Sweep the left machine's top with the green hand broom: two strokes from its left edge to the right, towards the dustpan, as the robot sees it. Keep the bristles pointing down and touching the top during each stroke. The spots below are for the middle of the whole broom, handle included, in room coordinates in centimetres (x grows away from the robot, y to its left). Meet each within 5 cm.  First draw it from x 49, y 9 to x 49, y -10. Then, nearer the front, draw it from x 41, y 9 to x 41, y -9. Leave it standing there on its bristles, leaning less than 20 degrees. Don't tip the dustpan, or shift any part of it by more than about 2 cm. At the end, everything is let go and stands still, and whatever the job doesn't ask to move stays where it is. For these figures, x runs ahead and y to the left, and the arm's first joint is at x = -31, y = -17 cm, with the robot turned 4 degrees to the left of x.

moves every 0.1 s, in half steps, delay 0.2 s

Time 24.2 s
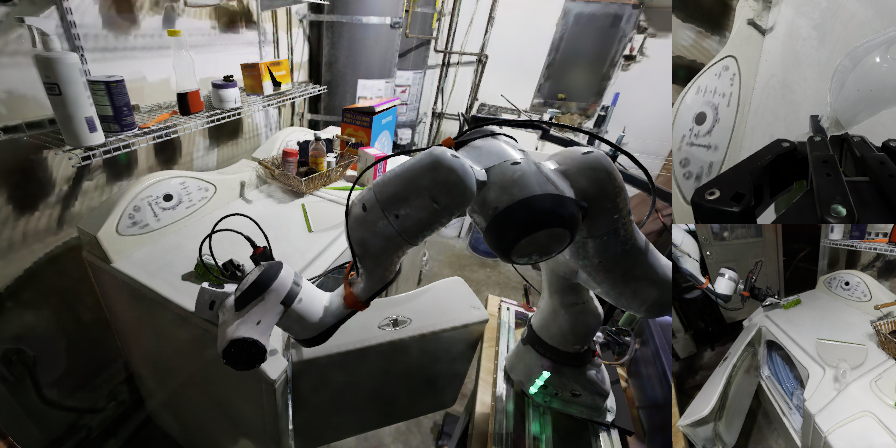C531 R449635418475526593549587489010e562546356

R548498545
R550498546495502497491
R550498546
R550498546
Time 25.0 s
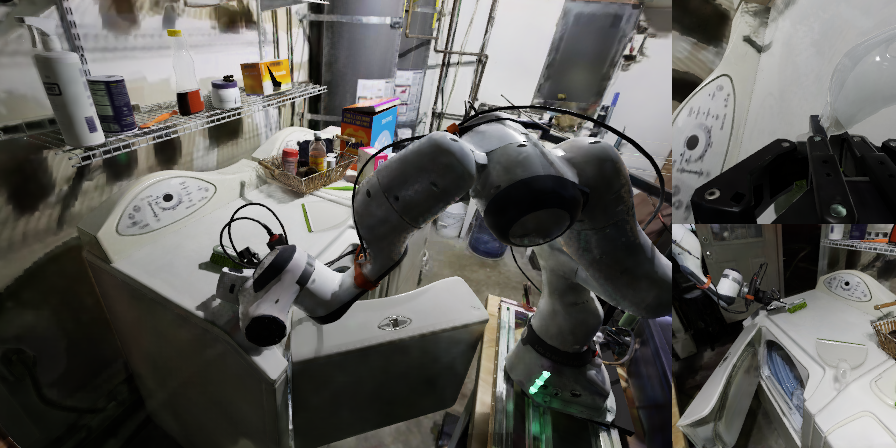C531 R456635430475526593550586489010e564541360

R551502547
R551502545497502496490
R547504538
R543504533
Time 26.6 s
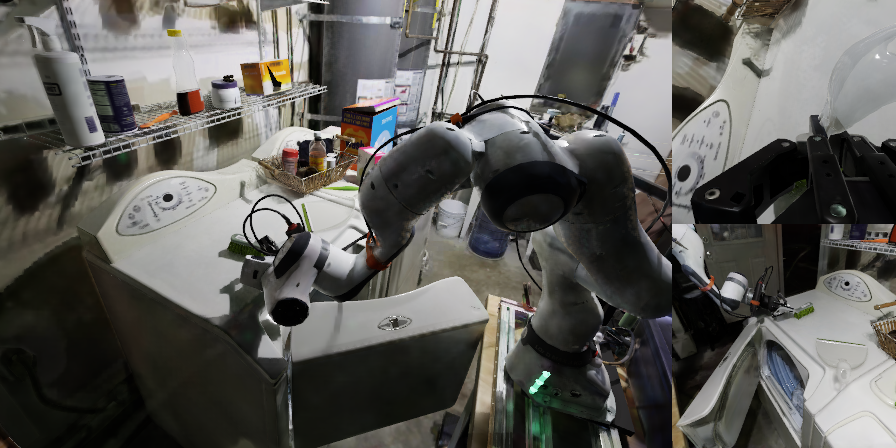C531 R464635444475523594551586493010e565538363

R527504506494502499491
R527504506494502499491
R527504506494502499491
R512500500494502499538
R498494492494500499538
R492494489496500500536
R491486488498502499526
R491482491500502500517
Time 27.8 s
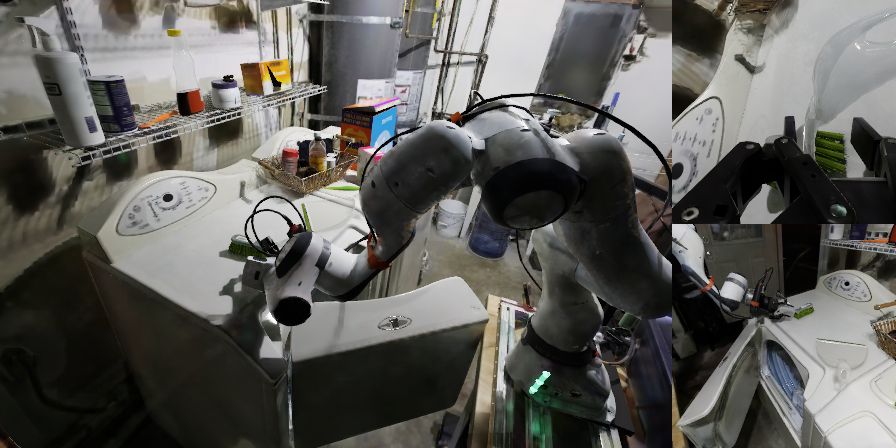C531 R464637443475526593551585490047e565538364

R492478473
R495476451
R497474432
R499466424
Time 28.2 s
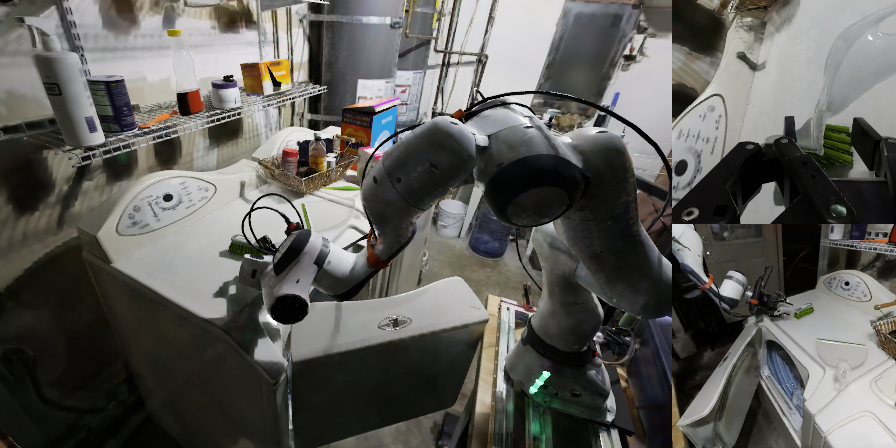C531 R463635440475527593551585489047e566537363

R498460426
R501460436
R503466454
R504458456
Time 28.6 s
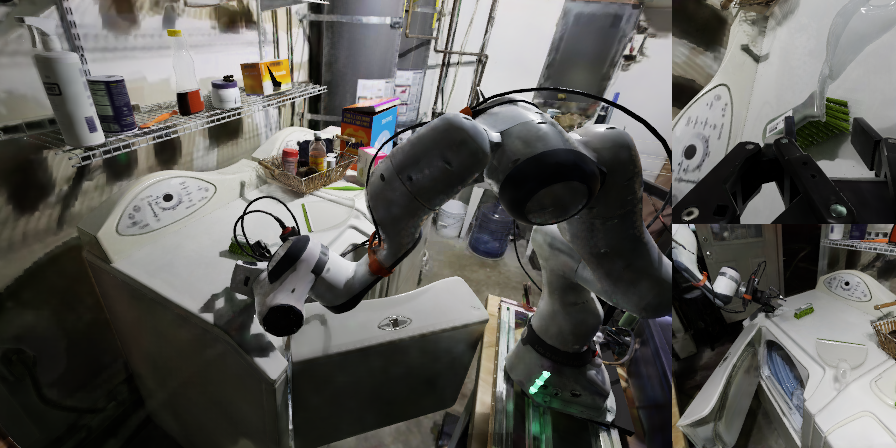C531 R462632430475527593551585489047e568535361

R504446452
R504454463
R505466475
R509482489
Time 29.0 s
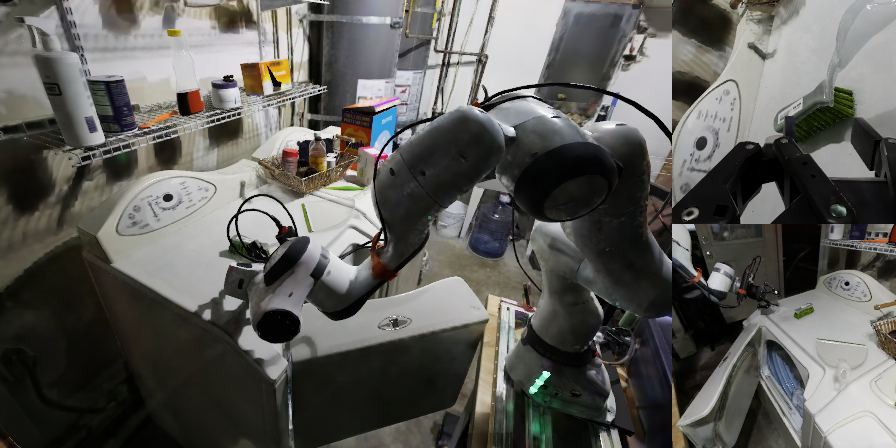C531 R461626422475527593551585489047e571533360

R510492499
R509498500
R505500498
R504502497
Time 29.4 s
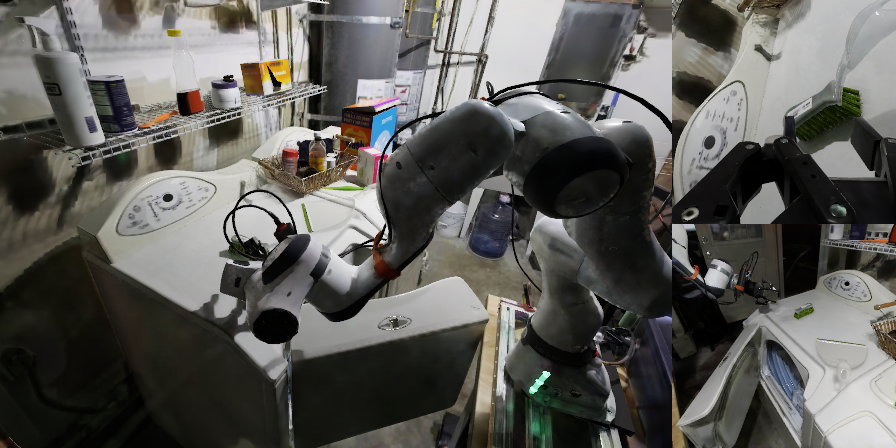C531 R461623421476526593551585490047e572532359

hold
hold
hold
hold
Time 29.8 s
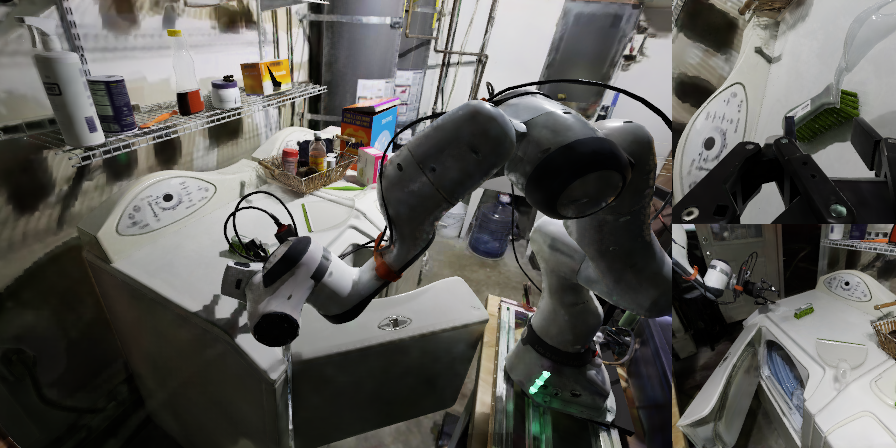C531 R462623420476526594552585490047e572532359

hold
hold
hold
hold
hold
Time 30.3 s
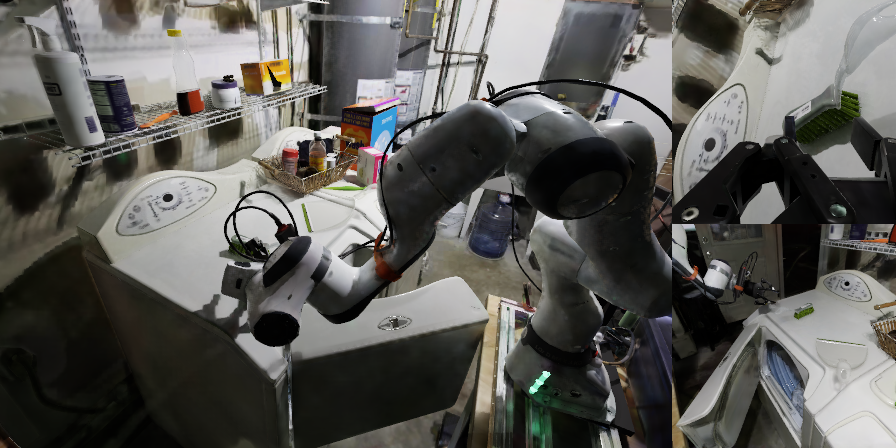C531 R462623421476525594552585490047e572532359

hold
hold
hold
hold
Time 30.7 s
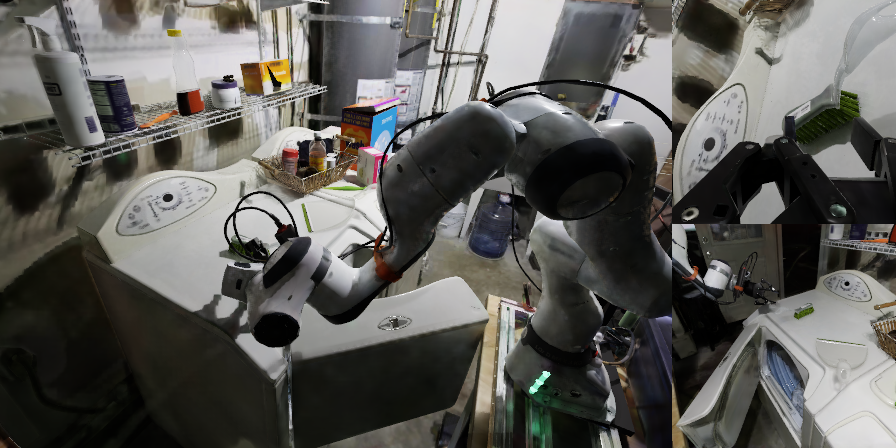C531 R462623421476525594552585490047e572532359

hold
hold
hold
hold
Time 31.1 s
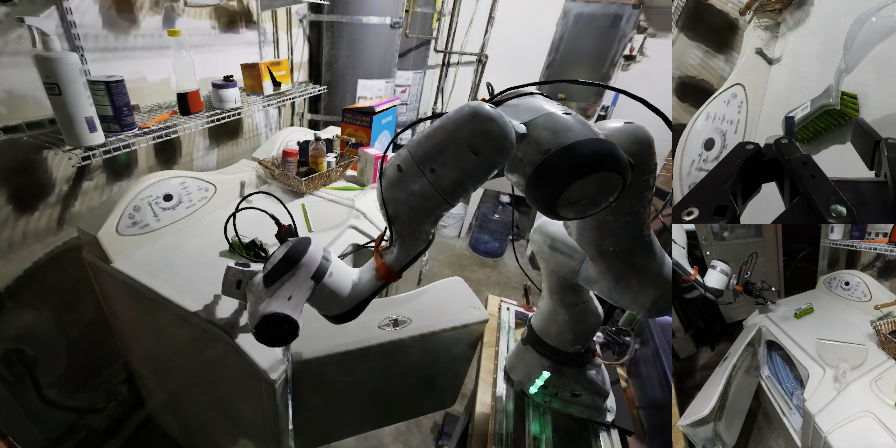C531 R462623421476525594552585490047e572532359

hold
hold
hold
hold
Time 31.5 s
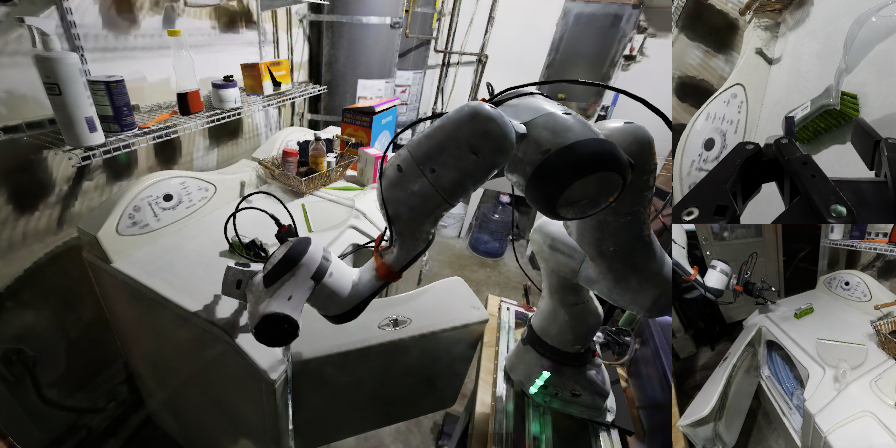C531 R462623421476525594552585490047e572532359

done
